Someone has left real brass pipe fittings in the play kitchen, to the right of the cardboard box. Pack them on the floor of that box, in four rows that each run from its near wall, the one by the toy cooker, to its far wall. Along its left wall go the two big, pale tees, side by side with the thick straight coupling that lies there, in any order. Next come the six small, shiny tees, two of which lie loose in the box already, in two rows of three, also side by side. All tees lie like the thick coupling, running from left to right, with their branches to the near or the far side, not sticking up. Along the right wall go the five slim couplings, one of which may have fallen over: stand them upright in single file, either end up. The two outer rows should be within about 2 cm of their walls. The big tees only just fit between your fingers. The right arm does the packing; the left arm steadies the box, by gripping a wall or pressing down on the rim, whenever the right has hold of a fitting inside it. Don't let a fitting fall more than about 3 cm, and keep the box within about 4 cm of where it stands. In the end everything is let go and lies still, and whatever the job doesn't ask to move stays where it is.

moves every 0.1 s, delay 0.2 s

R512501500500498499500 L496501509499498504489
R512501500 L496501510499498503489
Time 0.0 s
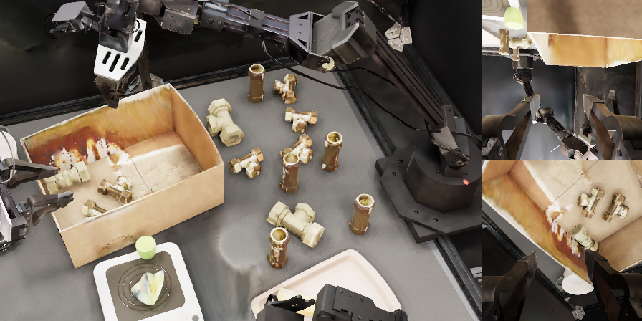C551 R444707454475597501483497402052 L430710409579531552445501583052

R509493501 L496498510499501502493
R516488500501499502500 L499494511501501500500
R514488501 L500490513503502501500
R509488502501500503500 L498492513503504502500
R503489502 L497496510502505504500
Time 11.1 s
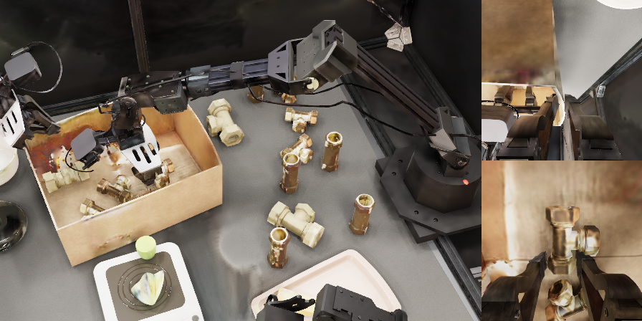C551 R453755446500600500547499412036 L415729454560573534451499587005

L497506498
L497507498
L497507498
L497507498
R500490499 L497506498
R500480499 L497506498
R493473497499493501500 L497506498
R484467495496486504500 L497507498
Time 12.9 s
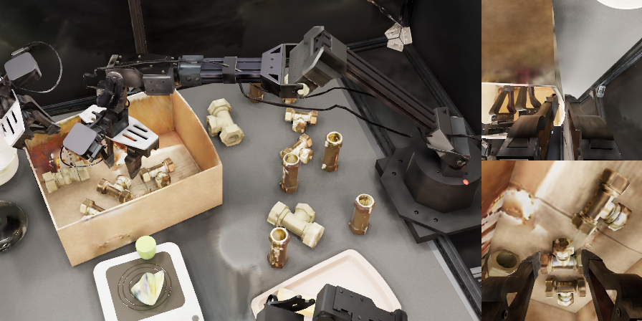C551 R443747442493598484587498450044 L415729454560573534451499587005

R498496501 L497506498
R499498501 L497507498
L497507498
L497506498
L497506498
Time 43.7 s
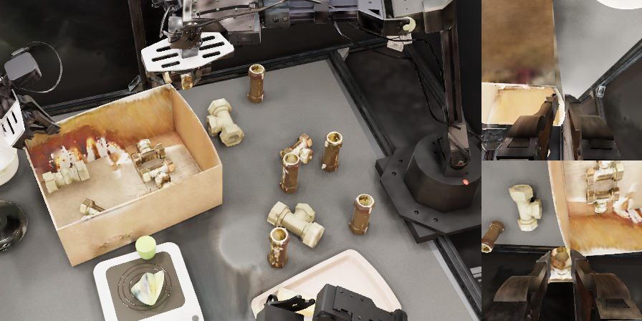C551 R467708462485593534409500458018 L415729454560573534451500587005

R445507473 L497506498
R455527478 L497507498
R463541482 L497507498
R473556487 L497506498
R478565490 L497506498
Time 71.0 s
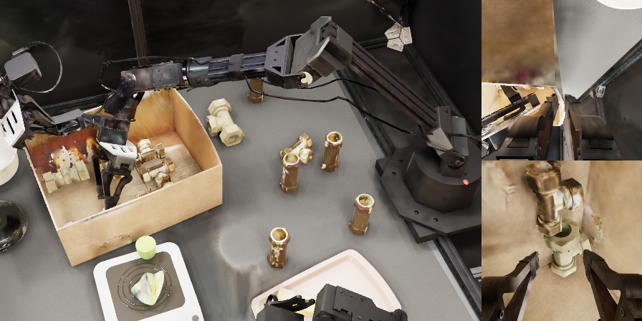C551 R442739427473576441531448420048 L415729454560573534451500587005

R551447542501533481500 L497507498
R553454544500533479500 L497507498
R555460547500533477500 L497506498
R554473554500534475500 L497506498
R553483558500534474500 L497506498
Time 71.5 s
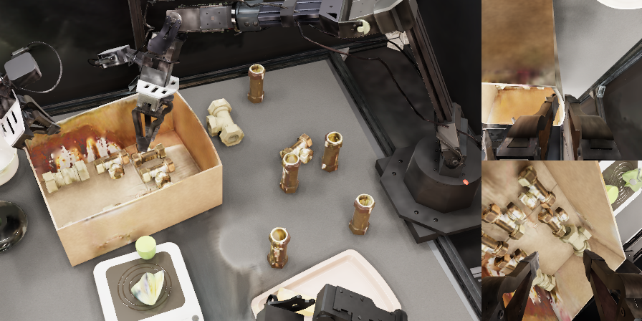C551 R461721443473584454478448418048 L415729454560573534451500587005

R551497562499534471500 L497507497
R549506564499534469500 L497507497
R541520560501533469500 L497507497
R533532556502531469500 L497507498
R521543544501523473500 L497507498
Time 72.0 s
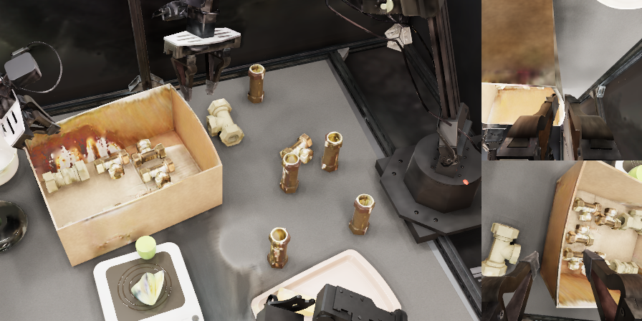C551 R483721472493593464417475450048 L415729454560573534451500587005

R513549536500515478500 L497506498
R506545527499507485500 L497506498
R504537521499503490500 L497507497
R502521513500501494500 L497507497
R502509508500501497500 L497507498
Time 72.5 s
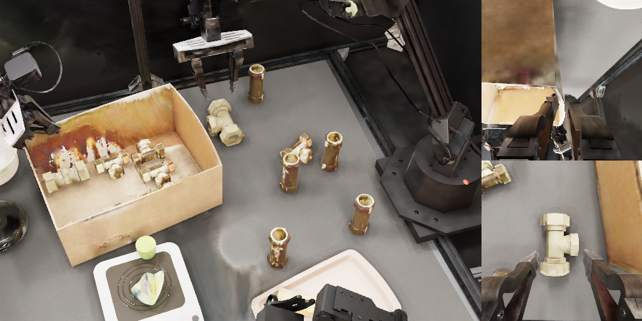C551 R487739484511592462407497465048 L415729454560573534451500587005

R501503505 L497507498
R500501504 L497507498
R501500504 L497506498
R501500504 L497506498
R501501503 L497507497
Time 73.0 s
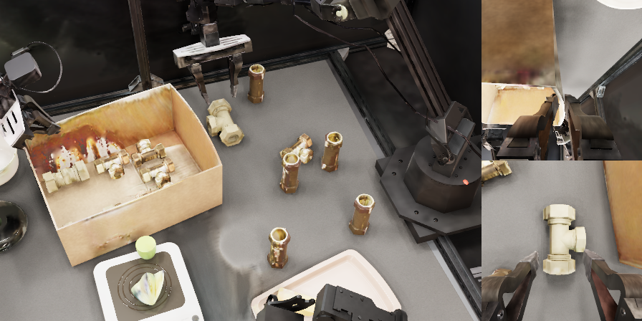C551 R487741485513592462406498465048 L415729454560573534451500587005

R500500502 L497507497
L497507498
L497507498
L497507498
L497507497
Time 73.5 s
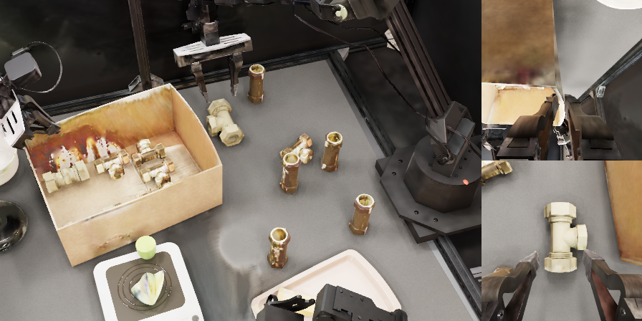C551 R487741485513592463406499465048 L415729454560573534451500587005

L497507497
L497506498
R500511500 L497507498
R500522500 L497506498
R501528500 L497506498
R503530498 L497507497
R503525499 L497507497
R503520498 L497507498
R502511498 L497507498
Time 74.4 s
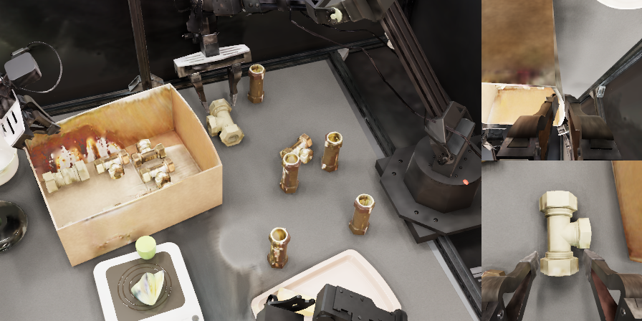C551 R487750486512592463406499466048 L415729454560573534451500587005

R502506498 L497507498
R502503497 L497506498
R503503498 L497507497
R502503497 L497507497
R502502498 L497506498
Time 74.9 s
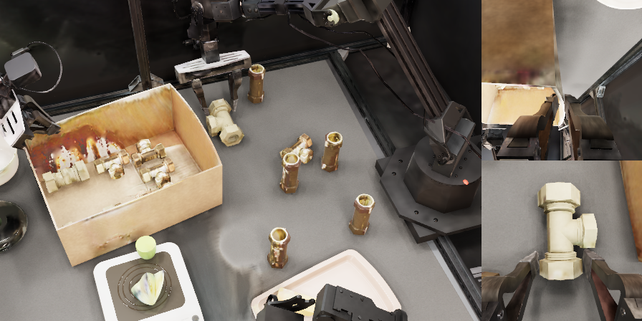C551 R487753486513592463406499466048 L415729454560573534451500587005

R501501499500500500460 L497507498
R501500499500500500460 L497506498
R500500499500500500460 L497507498
R500500499500500500460 L497507497
R500500499500500500460 L497507497
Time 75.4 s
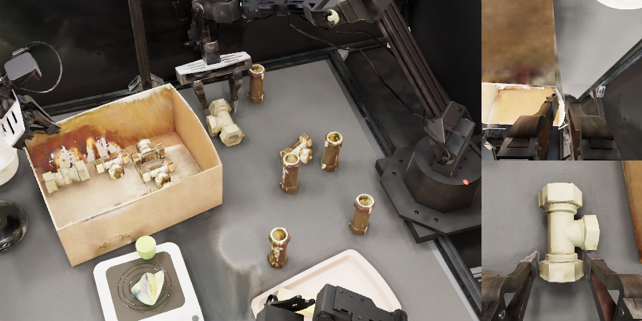C551 R487753486513592463406499466047 L415729454560573534451500587005

R500499499 L497506498
R500498499 L497507498
R500491500 L497506498
R501484500 L497506498
R500474500 L497507497
R499464501 L497507497
R496462502 L497507498
R494464503502501503490 L497507498
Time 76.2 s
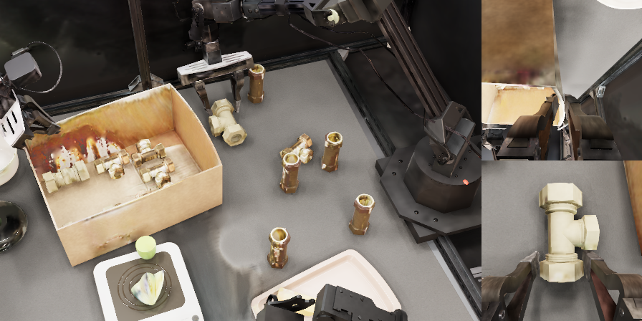C551 R489749485516591461406502465047 L415729454560573534451500587005

R494474503502501503490 L497506498
R494480503502500503490 L497506498
R494483503502500503490 L497507497
R494484503502500503490 L497507497
R494484502502501503490 L497507498
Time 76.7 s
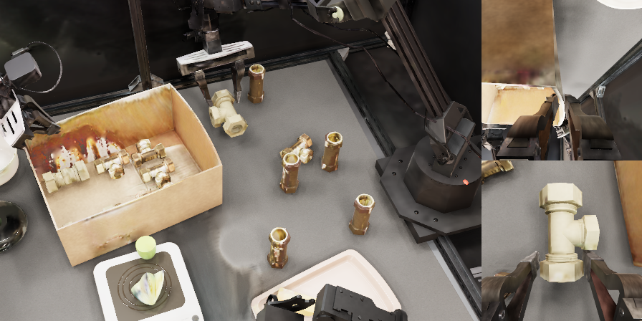C551 R489746485516591461406502465047 L415729454560573534451500587005

R494484502502501503490 L497507498
R495487501502500503490 L497506498
R497492500 L497507497
R498497499 L497507497
L497507498
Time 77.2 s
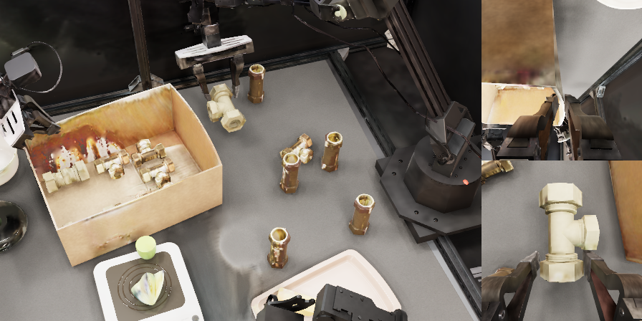C551 R488742486513592463406500466047 L415729454560573534451500587005

L497507498
L497506498
L497506498
L497507497
L497507497
L497506498
R501488500 L497507498
R500476500 L497507498
R499454499 L497507497
R498439498 L497506498
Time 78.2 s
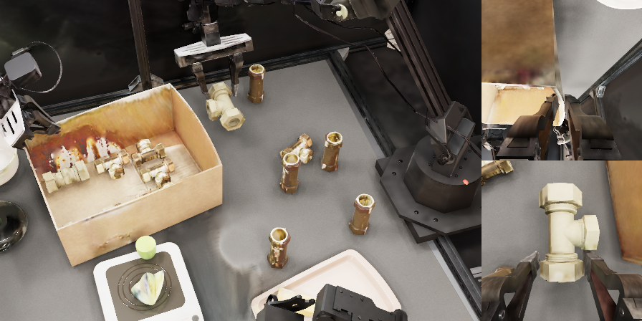C551 R488737486513592463406499465047 L415729454560573534451500587005

R492439490501506499490 L497506498
R486447483503512499490 L497507498
R476467470504520499490 L497507497
R468481460505526500490 L497507497
R459498451506533501490 L497506498
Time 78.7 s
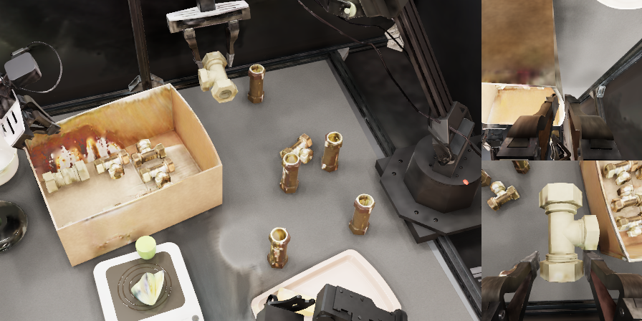C551 R484716481509593465402502479047 L415729454560573534451500587005

R454510445505537501490 L497506498
R453519443503539501490 L497507498
R453522443502540502490 L497507497
R452524446500540503490 L497507497
R450525448499540504490 L497506498
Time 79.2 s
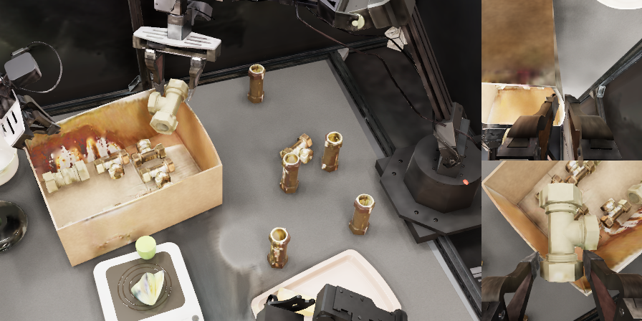C551 R462719455487595473410500543047 L415729454560573534451500587005

R447533455497540504490 L497507498
R446545461495540503490 L497507498
R446554473496530502490 L497506498
R447553482497521502490 L497507497
R460552491499511501490 L497507497
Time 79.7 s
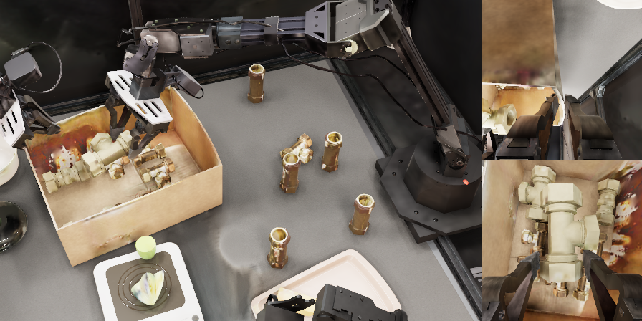C551 R440731435467592480448500585047 L415729454560573534451500587005

R473551497500504500490 L497506498
R484541500 L497507498
R491533501 L497507498
R495524501 L497507497
R496519501 L497507497
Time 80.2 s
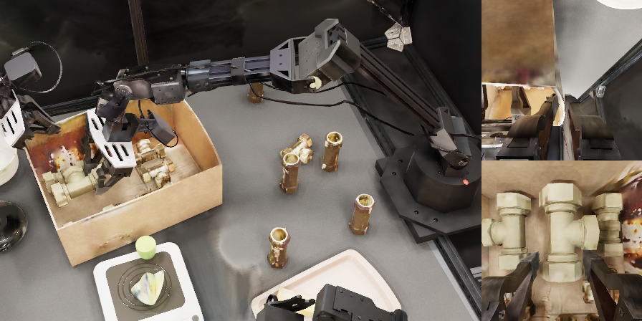C551 R431746433466592482453500588047 L415729454560573534451500587005

R496517500 L497507498
R497518500 L497506498
R498515500 L497506498
R499512500 L497507497
R499510500 L497507497
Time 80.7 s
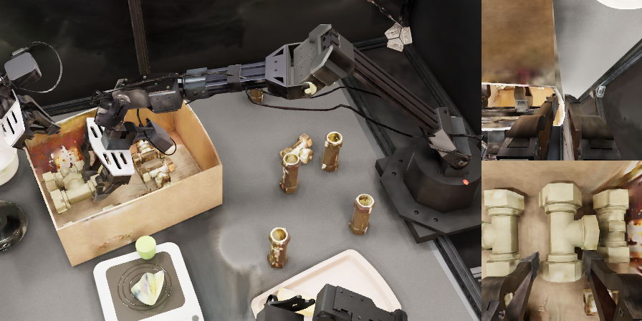C551 R430749433465592482454500589047 L415729454560573534451500587005

R500510500 L497506498
R499509500 L497507498
R500510500 L497506498
R499507500 L497507497
R499504500 L497507497
L497506498
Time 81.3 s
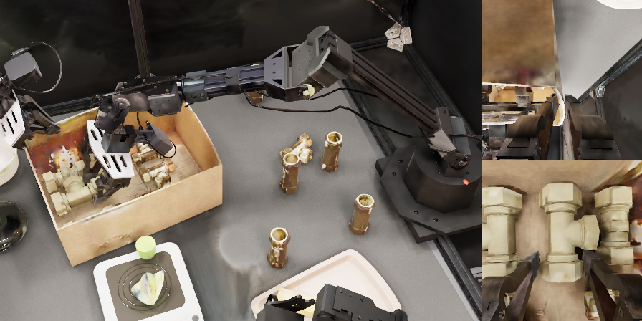C551 R430752433466592482454500589047 L415729454560573534451500587005

L497507498
L497507498
L497506498
L497506498
L497507497
R500500500500500500514 L497507497
R500500500500500500506 L497507498
R500500500500500500505 L497507498
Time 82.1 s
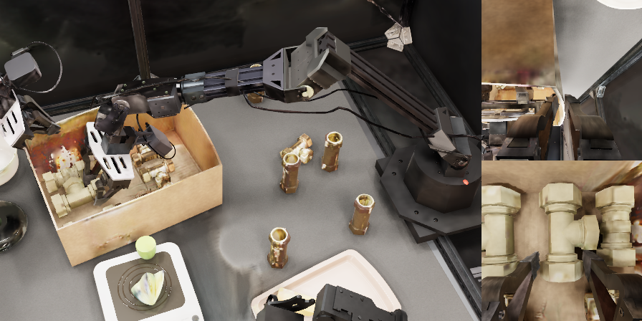C551 R430752433466592482454500589047 L415729454560573534451500587005

R502502501 L497506498
R502502501 L497506498
R502502501 L497507497
R502489501 L497507497
R502476501 L497507498
R511458503501500500500 L497506498
R519443505501499501500 L497506498
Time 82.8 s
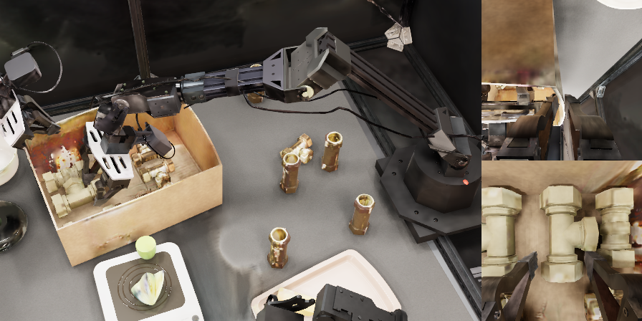C551 R431749433467593482453501588051 L415729454560573534451500587005

R536436508504492500495 L497507497
R549438511508486498495 L497507497
R562448514510482497500 L497507498
R569457517510480496500 L497506498
R575475519510479495500 L497506498
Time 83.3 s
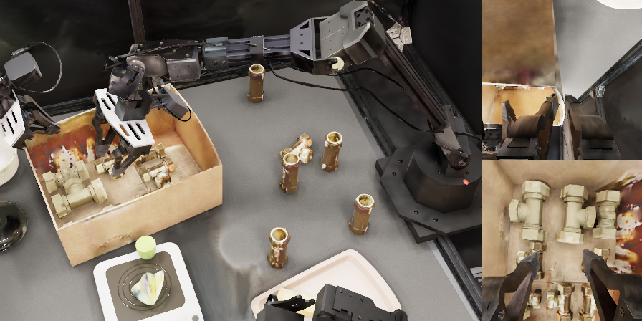C551 R445726435470594484439494579047 L415729454560573534451500587005

R579490523510480495500 L497507497
R581505522510480494500 L497507497
R581512522509479494500 L497507497
R581516521508479493500 L497506498
R580518520508479493500 L497507498
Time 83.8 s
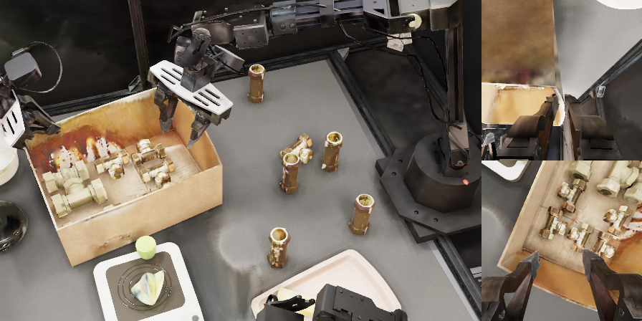C551 R481721442481598490413488548047 L415729454560573534451500587005

R580519520507479493500 L497507498
R580520519507478492500 L497507497
R581521520506479492500 L497507497
R581520520506479491500 L497506498
R576518518505482491500 L497506498
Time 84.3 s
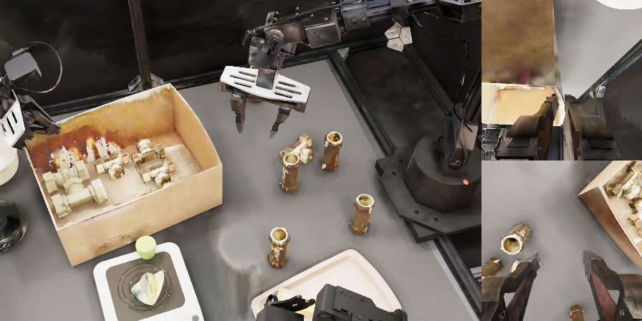C551 R511725449490599495402491516047 L415729454560573534451500587005

R571516516504486492500 L497506498
R558514512502492493500 L497507497
R547512510501496495500 L497507497
R529510506500499495500 L497506498
R516508504499501496500 L497506498
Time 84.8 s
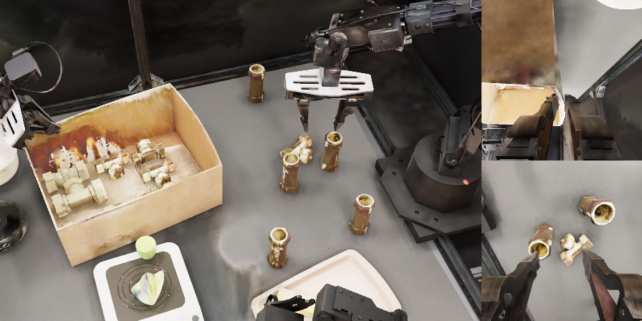C551 R537728456496600500400496494047 L415729454560573534451500587005

R509508502499501496500 L497506498
R506508502499501496500 L497507497
R506508501499501496500 L497507497
R505507501499501496500 L497506498
R504506501499501496500 L497506498
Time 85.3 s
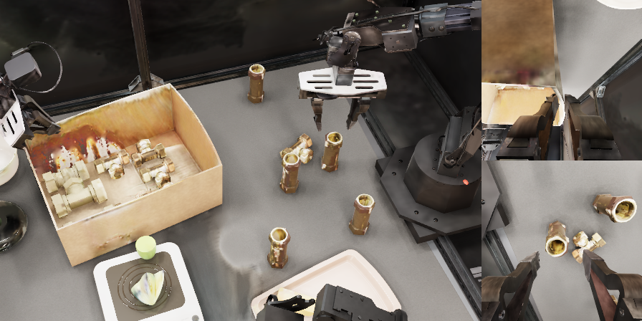C551 R541729457497600500400497494047 L415729454560573534451500587005

R503504501 L497506498
R502502501 L497507497
L497507497
L497506498
L497506498
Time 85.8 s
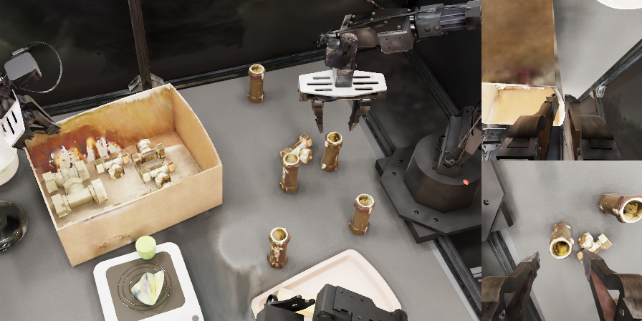C551 R542730457500600500400500494047 L415729454560573534451500587005

L497506498
L497507497
L497507497
R500509499 L497507498
R499519499 L497506498
R499524500 L497506498
R499525500 L497506498
R499517500 L497507497
R499508500 L497507497
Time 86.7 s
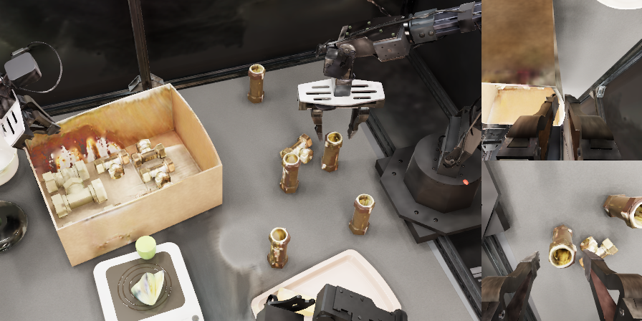C551 R542739457500600499400500494047 L415729454560573534451500587005

R500502500 L497506498
L497507498
R499500500500500501460 L497506498
R499500500500500501460 L497506498
R499500500500500501467 L497507497
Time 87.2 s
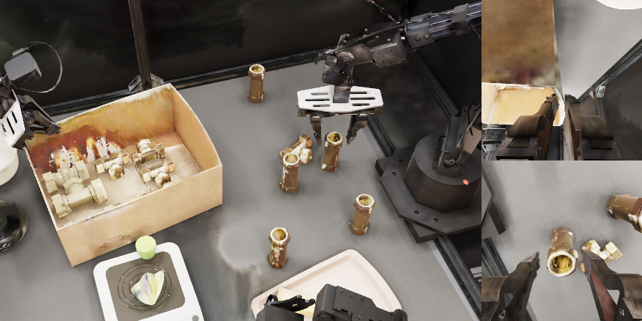C551 R542740457500600500400500494031 L415729454560573534451500587005

R500500500500500500471 L497507497
R500500500500500500471 L497507498
R500500500500500500471 L497507498
R500499500 L497506498
R500498500 L497506498
R500491500 L497507497
R500484499 L497507497
R498475500 L497506498
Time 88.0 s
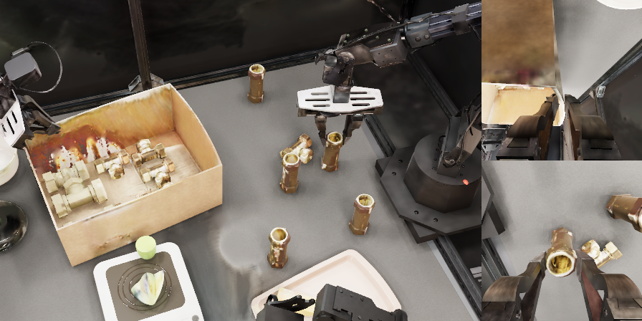C551 R542739457501600499400501494029 L415729454560573534451500587005

R496468501 L497506498
R495470500 L497506498
R496476500 L497507497
R495485500 L497507497
R496490500 L497507498
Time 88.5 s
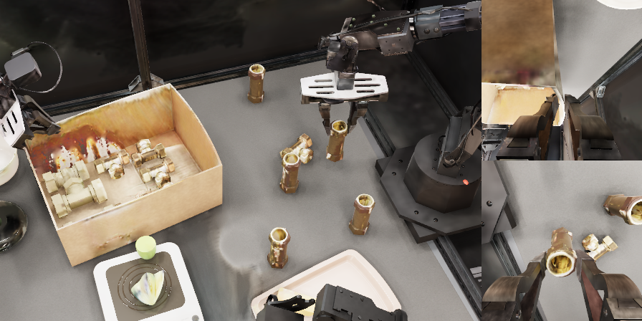C551 R543730457501600499400501495029 L415729454560573534451500587005

R495493500 L497506498
R495494500 L497506498
R495495500 L497506498
R495495500 L497507497
R497496500 L497507497
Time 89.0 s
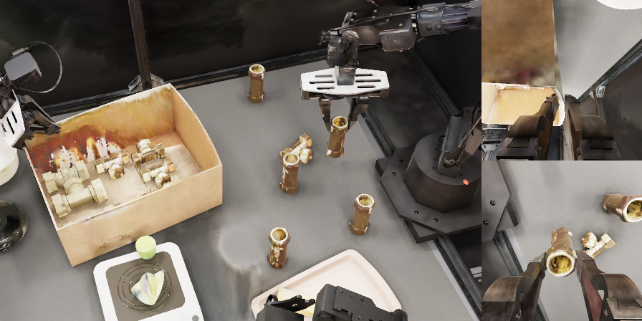C551 R542729457501600499400500495029 L415729454560573534451500587005

R498497499 L497506498
R498498500 L497507498
L497506498
L497507497
L497507497
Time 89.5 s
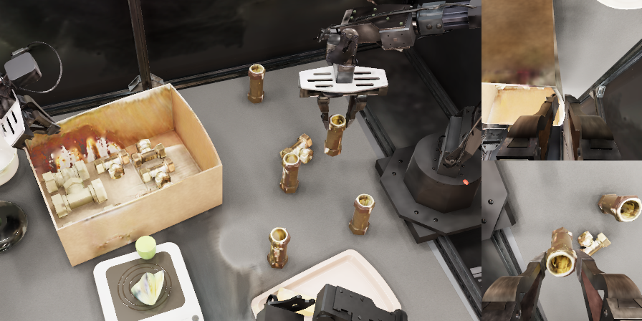C551 R541728457500600500400500494029 L415729454560573534451500587005

L497506498
R494490499 L497506498
R487480498 L497506498
R471466495 L497507497
R457458492 L497507497
R444458489501492498490 L497506498
R437461488501484497490 L497506498
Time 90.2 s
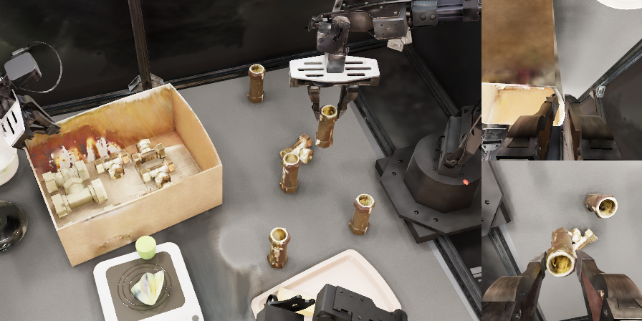C551 R533717456499600500400499495029 L415729454560573534451500587005

R433466487502475494490 L497506498
R431469488502469493490 L497507497
R430470487502474494490 L497507497
R430470487501481495490 L497506498
R433475487501489498490 L497507498
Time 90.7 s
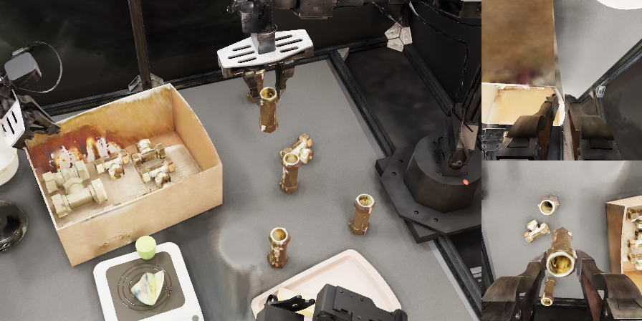C551 R503703449507600503408508462029 L415729454560573534451500587005

R436479488501495499490 L497506498
R448496490 L497506498
R458511492 L497507497
R473533495 L497507497
R483548497 L497507497
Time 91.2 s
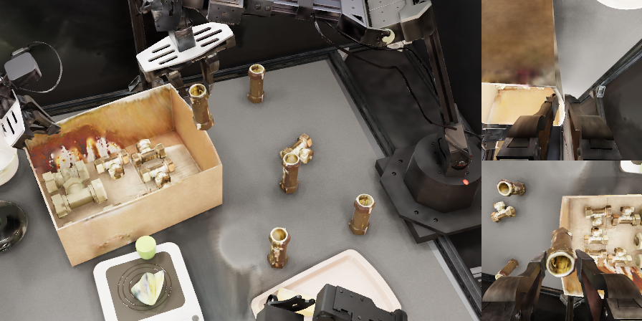C551 R477700444511599504412511454029 L415729454560573534451500587005

R492560498 L497506498
R499567499 L497506498
R504560500 L497506498
R506551502 L497506498
R506535503 L497506498
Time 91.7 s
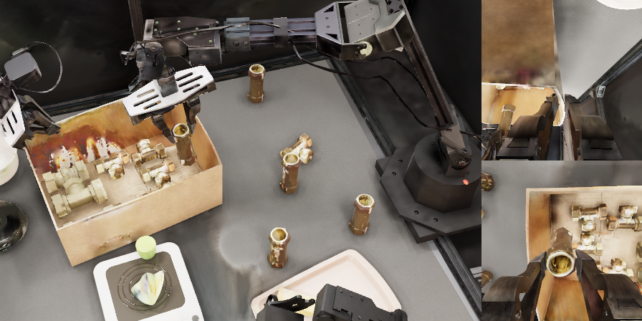C551 R473729442510599504412511453029 L415729454560573534451500587005

R506524503 L497507497
R505514503 L497507497
R504509504 L497506498
R503503504 L497506498
R503500504 L497507498
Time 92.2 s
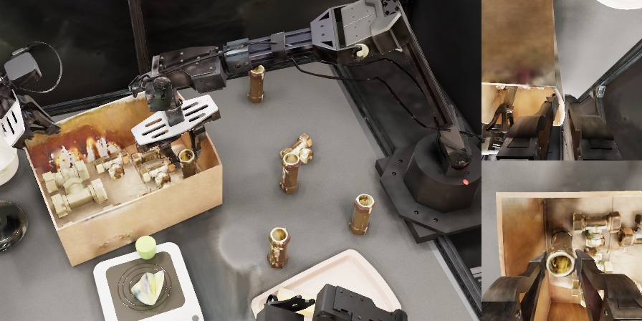C551 R474738442510599504413511453029 L415729454560573534451500587005

R503498504 L497507497
R503498504 L497507497
R503498504 L497507498
R503498504 L497506498
R503498504 L497506498
R502498504 L497506498
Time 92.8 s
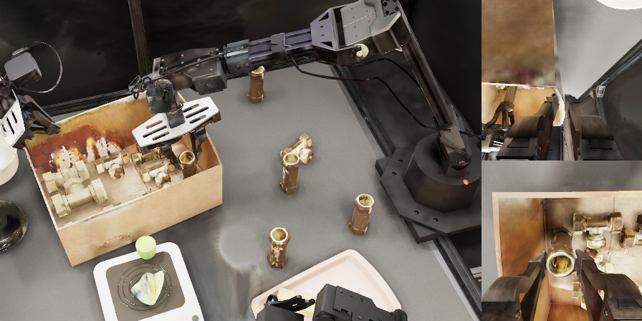C551 R474739442509599504412510453029 L415729454560573534451500587005

R502498504 L497507497
R501499503 L497507497
R501499502 L497506498
R501499502 L497506498
R500499502 L497506498
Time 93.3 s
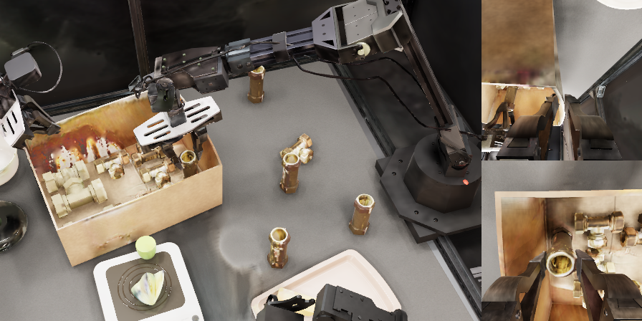C551 R475739443509599504412510453029 L415729454560573534451500587005

L497507497
L497507497
L497506498
R499499497 L497506498
R499499496 L497506498
R498499496 L497507497
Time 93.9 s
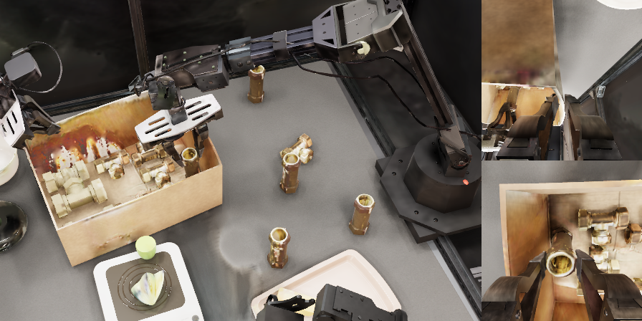C551 R475739444510599505412511454029 L415729454560573534451500587005

R499499496500499501514 L497507497
R499499497500499501508 L497506498
R499499498500500501507 L497506498
R499499498 L497506498
R499499498 L497507497
R500499498 L497507497
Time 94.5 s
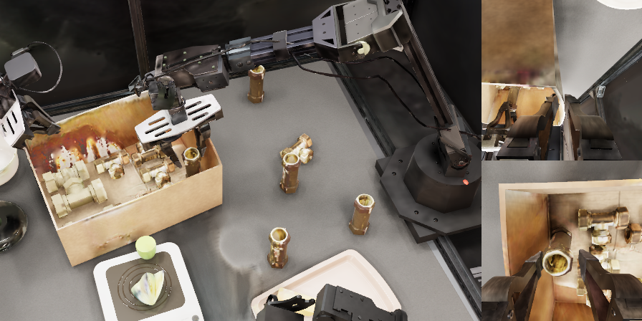C551 R475739444510599505412511454038 L415729454560573534451500587005

R498488497 L497506498
R496477496 L497506498
R496459498 L497506498
R497446499 L497507497
R508449503 L497507497
